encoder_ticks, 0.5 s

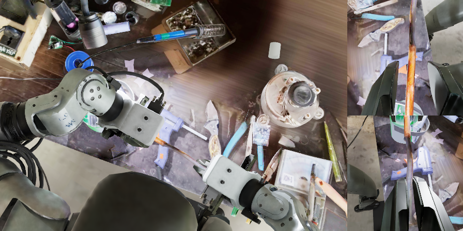R joints -24 -67 35 -42 38 26 29, 171 -33 144, 13 80 -58, 99 -16 0, 5. L joints -36 62 -24 -40 -17 49 -70, 186 69 150, -9 -61 -79, -99 14 1, 31. Camera 111 -7 1017, 14 6 -99, 39 -92 0
1776,1286,2447,1569,2482,2345,2375,5,1636,2757,1776,1594,1852,2610,1247,31

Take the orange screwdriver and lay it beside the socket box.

1776,1286,2447,1569,2482,2345,2375,0,1636,2738,1741,1607,1876,2593,1257,30
